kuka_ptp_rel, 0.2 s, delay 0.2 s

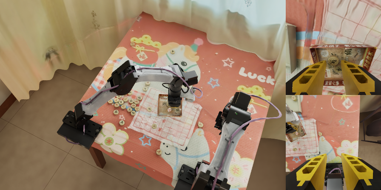R joints 0 58 67 -80 0 0, 190 -312 226, 33 -1 -94, -1 -100 0, 34. L joints -48 139 116 -63 2 21, 321 -50 27, 3 -7 -100, -93 -37 0, 34. Camera -367 -210 1223, 46 23 -85, 44 -90 0

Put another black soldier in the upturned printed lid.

R: GRIP(34.2)
L: PTP_REL {A1 0.03, A2 -0.96, A3 3.36, A4 -6.07, A5 -0.21, A6 0.11}
L: GRIP(33.8)
